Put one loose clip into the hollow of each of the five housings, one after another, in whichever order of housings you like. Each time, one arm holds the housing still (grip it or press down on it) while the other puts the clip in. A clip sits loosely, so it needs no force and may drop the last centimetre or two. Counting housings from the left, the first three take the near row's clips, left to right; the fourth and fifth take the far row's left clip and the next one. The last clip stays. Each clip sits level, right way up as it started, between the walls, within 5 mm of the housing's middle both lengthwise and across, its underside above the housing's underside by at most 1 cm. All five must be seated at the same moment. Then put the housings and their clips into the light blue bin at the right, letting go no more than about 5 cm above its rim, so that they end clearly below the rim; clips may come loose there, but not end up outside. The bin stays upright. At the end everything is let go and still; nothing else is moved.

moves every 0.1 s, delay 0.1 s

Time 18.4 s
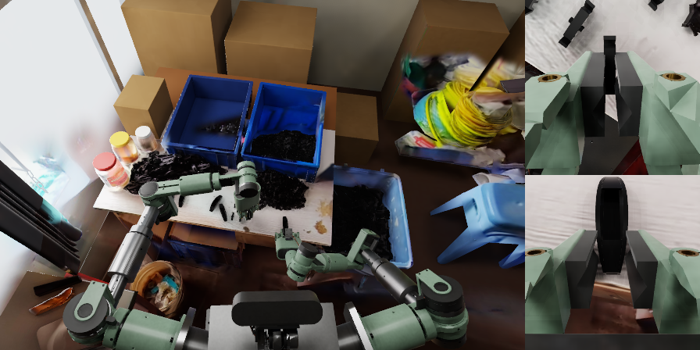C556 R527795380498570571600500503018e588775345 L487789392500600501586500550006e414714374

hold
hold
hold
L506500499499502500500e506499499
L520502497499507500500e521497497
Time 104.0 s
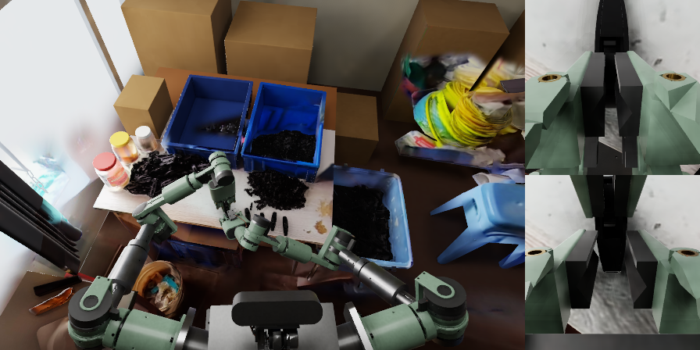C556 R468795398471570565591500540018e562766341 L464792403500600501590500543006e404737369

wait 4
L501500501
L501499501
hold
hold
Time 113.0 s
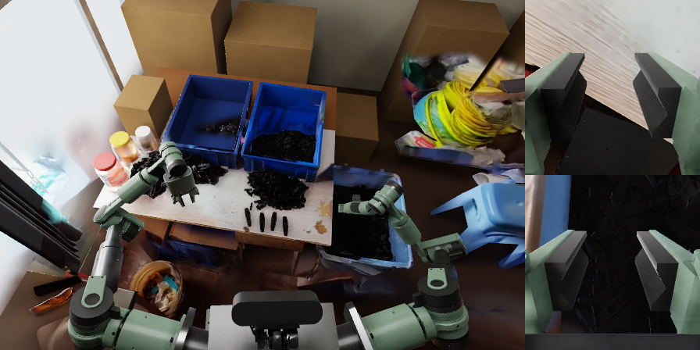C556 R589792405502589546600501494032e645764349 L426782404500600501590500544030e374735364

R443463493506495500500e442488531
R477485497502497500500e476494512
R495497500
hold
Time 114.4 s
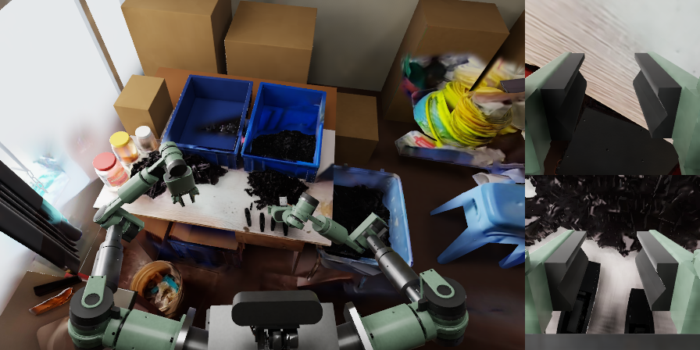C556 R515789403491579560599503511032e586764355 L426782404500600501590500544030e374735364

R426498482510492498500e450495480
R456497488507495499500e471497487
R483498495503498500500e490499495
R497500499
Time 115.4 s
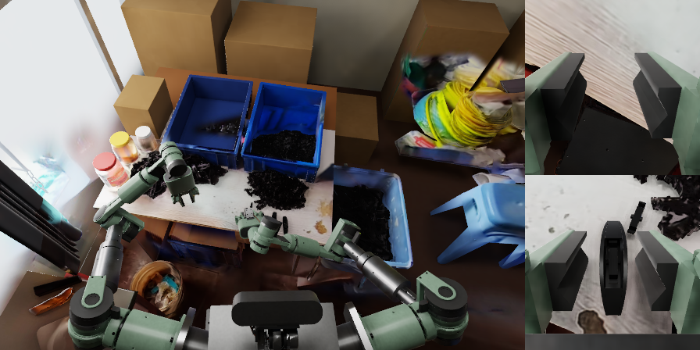C556 R488789397485571569598500521032e567763348 L426782404500600501590500544030e374735364

R501507503e502509492
R501508502e501510490
R500509500
R500509499
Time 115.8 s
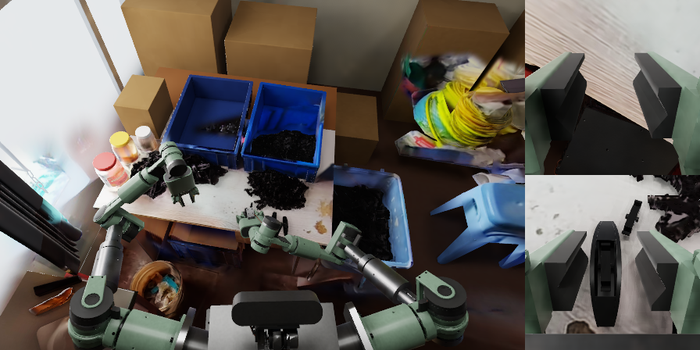C556 R489792399486571569598500521032e568765346 L426782404500600501590500544030e374735364

R500509500
R500507500
R500505500
R500503500500500500495
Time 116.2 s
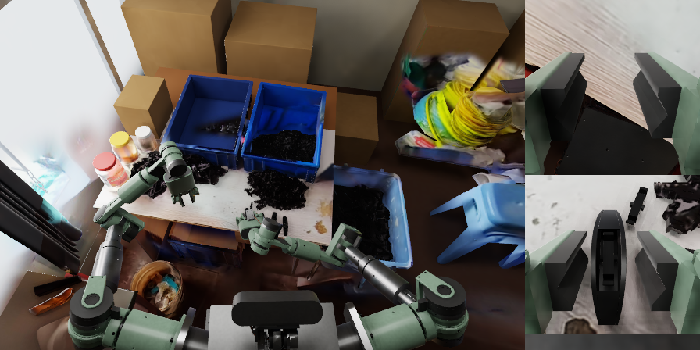C556 R488795398485571569598500521032e569767345 L426782404500600501590500544030e374735364

R500501500500500500495e499503495
R500500500500500500495e499503496
R500500499500500500493
R500500500500500500493
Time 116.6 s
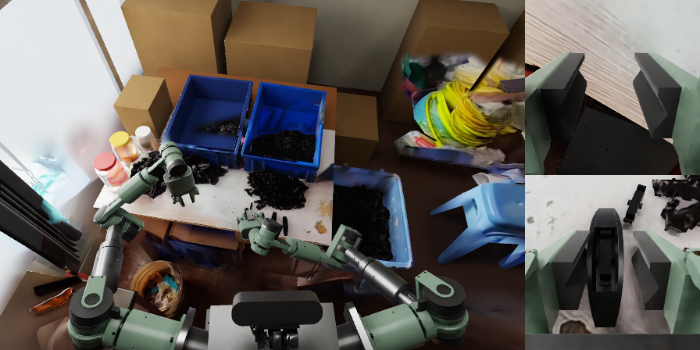C556 R489796399486571569598499521026e569768344 L426782404500600501590500544030e374735364

R500500500500500500493
R500500500500500500493
R500500500500500500493
R500500500500500500493
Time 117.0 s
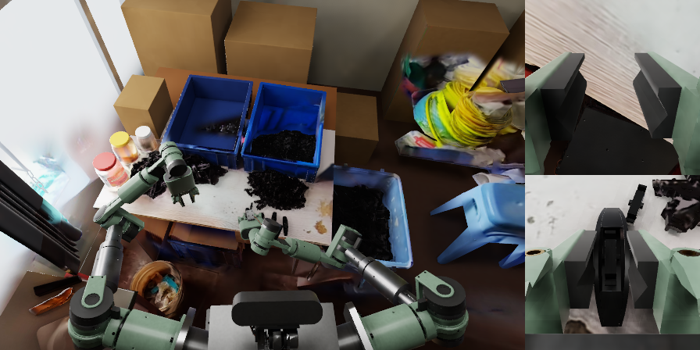C556 R489795399486571569598499521018e569768344 L426782404500600501590500544030e374735364

R500500500500500500495
R500500500500500500495
R500494499500500500506
R499488499
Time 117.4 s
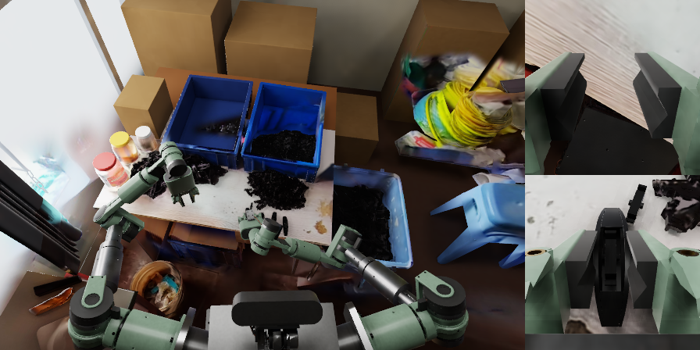C556 R489795399486571569598499521018e569768344 L426782404500600501590500544030e374735364

R499487499
R499486500
R499487500
R499487499
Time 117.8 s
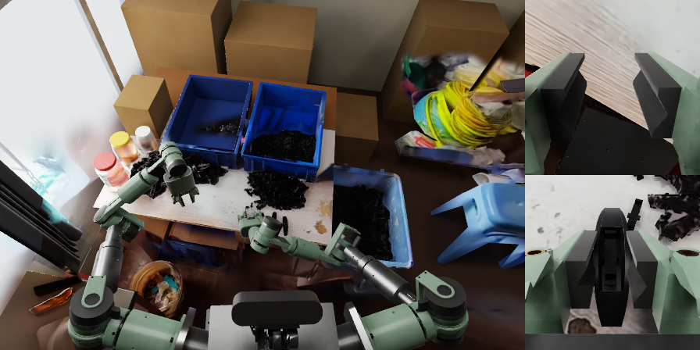C556 R489790398486571569598499520018e567766345 L426782404500600501590500544030e374735364

R499492499
R499498500e498502496
Re499503496
hold
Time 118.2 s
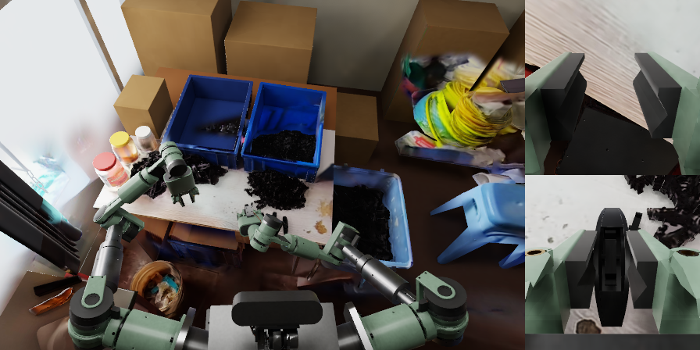C556 R488787398486570570598499521018e566764345 L426782404500600501590500544030e374735364

hold
hold
R509499502499501501500e505501503
R532499507497505502500e520502511
R562498511494509502500e537503519
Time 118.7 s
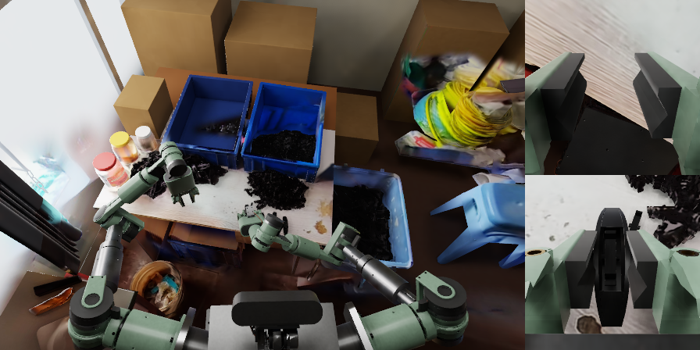C556 R491786398485571569598501520018e569765346 L426782404500600501590500544030e374735364

R586495512493512502500e553502523
R602492509493513502500e564500524
R610490502495513500500e571498520
R608489495497512499500e570495515
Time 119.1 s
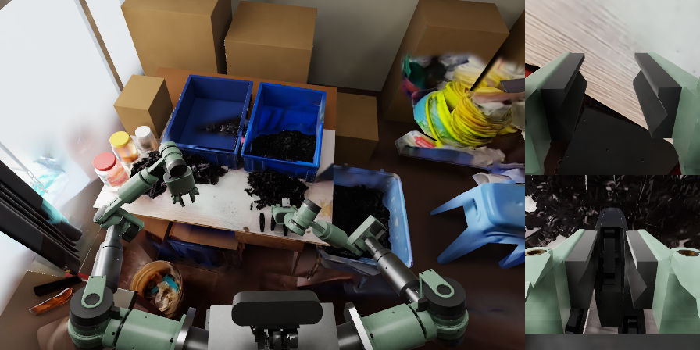C556 R528783403495577563600505502018e590765355 L426782404500600501590500544030e374735364

R597488490499510497500e564493509
R578490489500508496500e550493505
R547494493501505498500e531495502
R518498498e513498500
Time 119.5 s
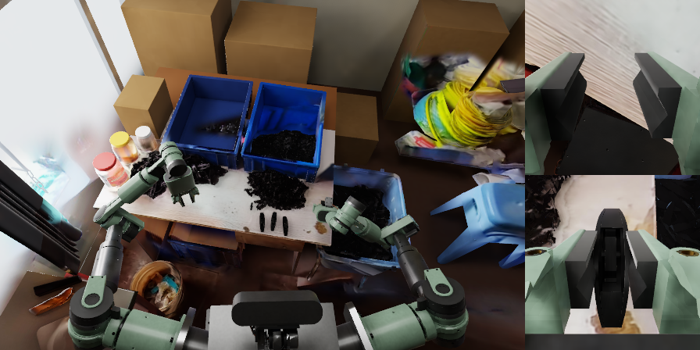C556 R566779400507578562599501488018e614763360 L426782404500600501590500544030e374735364

R503500500
hold
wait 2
R508506504499501500500e510502497
R531522515497504500500e538506487
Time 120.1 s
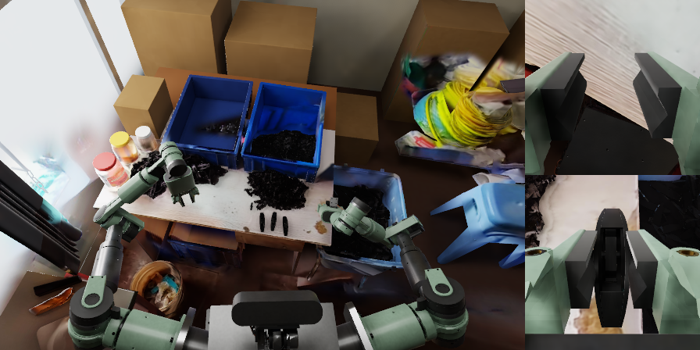C556 R569779400508578562599501487018e620763359 L426782404500600501590500544030e374735364

R559539525496508500500e568509473
R581547526496510500500e585505460
R591546521497510500500e587497454
R583536514498509499500e572490457
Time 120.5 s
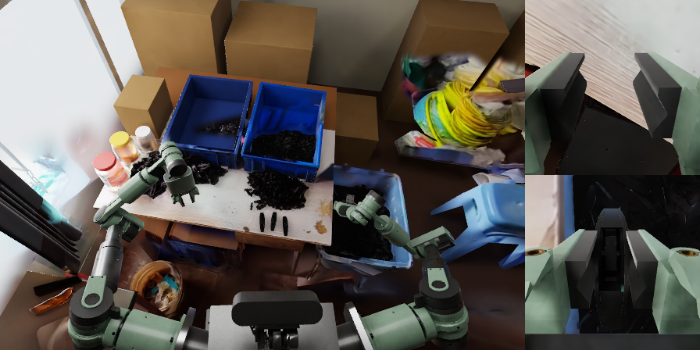C556 R594795410513581557597501476018e644764349 L426782404500600501590500544030e374735364

R556521506499506499500e544490471
R523508501e518495487
R505502500
hold
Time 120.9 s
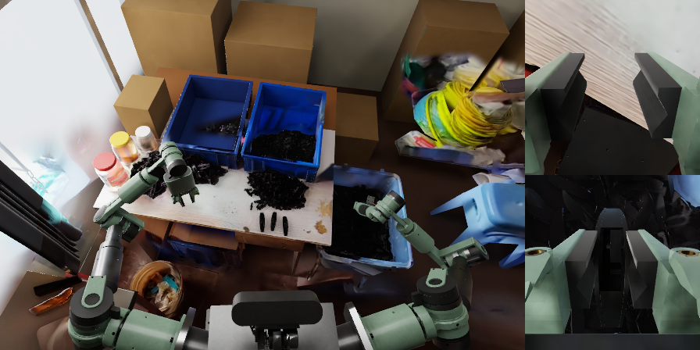C556 R614803413519582554595499469018e663762339 L426782404500600501590500544030e374735364

hold
hold
R500500500500500500516
R500500500500500500516
R500500500500500500513
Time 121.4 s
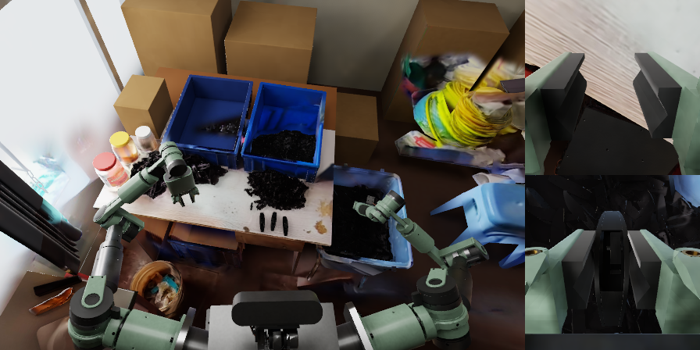C556 R614803413519582554595499469025e663762339 L426782404500600501590500544030e374735364

hold
hold
hold
hold
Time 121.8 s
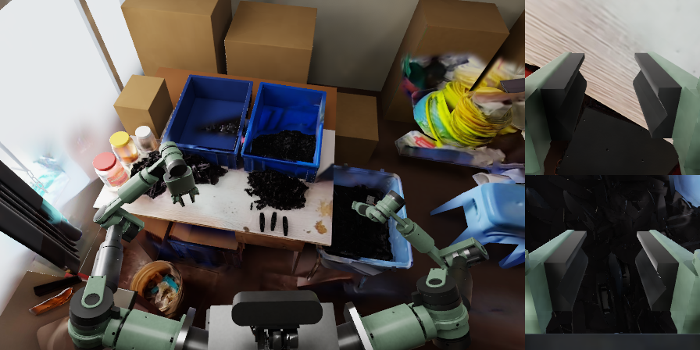C556 R614803413519582554595499469032e663762339 L426782404500600501590500544030e374735364

hold
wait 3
R490496500500499500500e493501506
R465484499501497500500e472505521
R439469496502495500500e447506537
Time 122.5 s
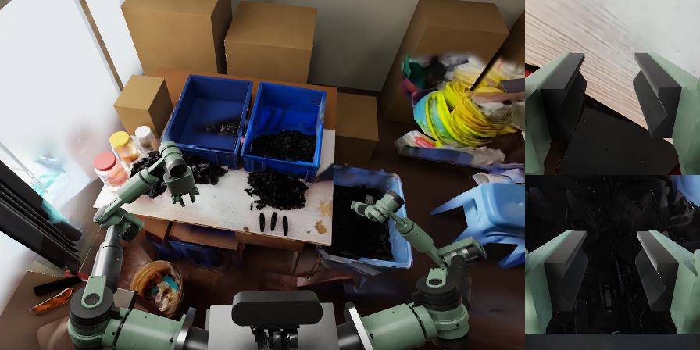C556 R611802413518582555595499470032e659762341 L426782404500600501590500544030e374735364

R425457491503493500500e430501546
R426452487504493500500e425494544
R439456486504494500500e433489535
R462471489502496500500e456490521
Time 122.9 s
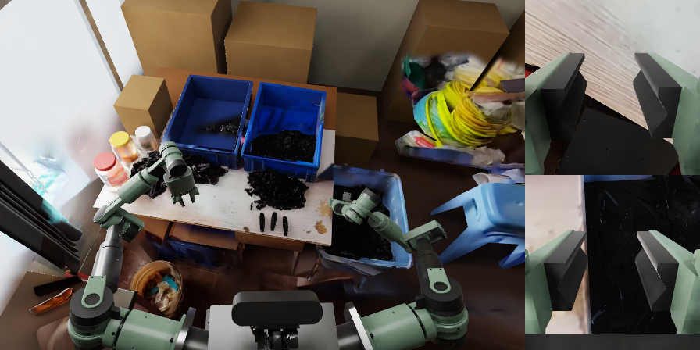C556 R582785408513579559598500478032e633762357 L426782404500600501590500544030e374735364

R484489495e482496508
R497498499
hold
hold
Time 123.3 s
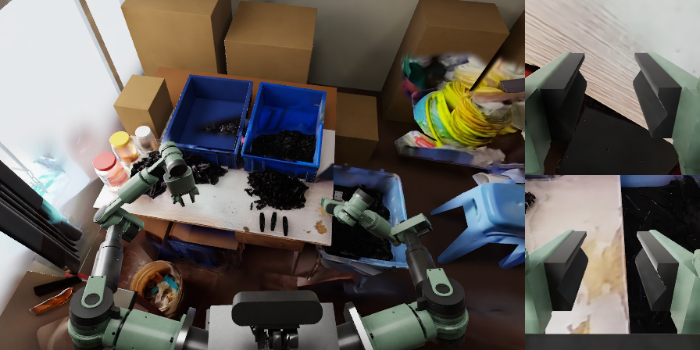C556 R574779406511578561598501481032e621760361 L426782404500600501590500544030e374735364

hold
R489503501e492501501
R462509501500497501500e471505501
R429515498500494501500e447508499
R404517493501493501500e427508496
R391515485503491500500e418505489
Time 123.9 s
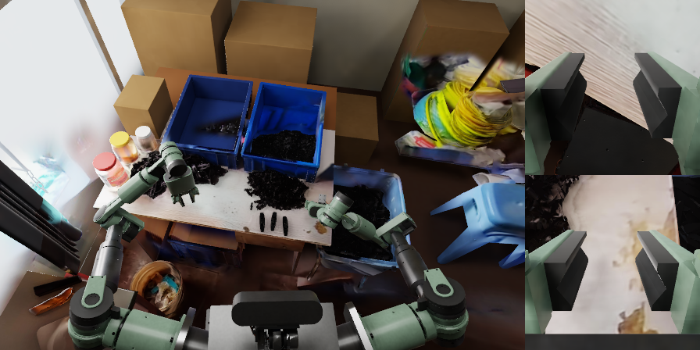C556 R554784405508579561599501485032e607762360 L426782404500600501590500544030e374735364

R391511478505489499500e419502482
R400506473507489498500e427499478
R422501474508492498500e442496479
R453498482506495499500e465497486
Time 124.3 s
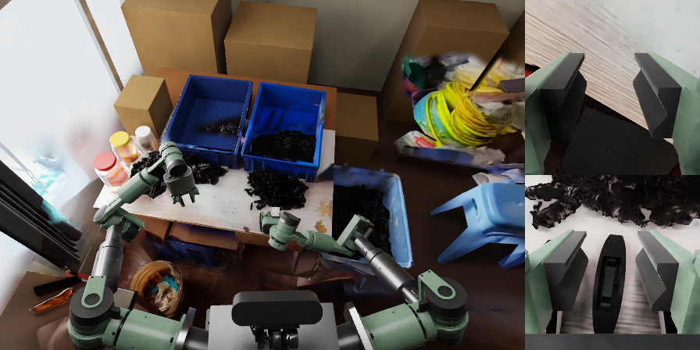C556 R511789395500573568600500500032e577763353 L426782404500600501590500544030e374735364

R481498492502497500500e487499494
R496500498
hold
hold
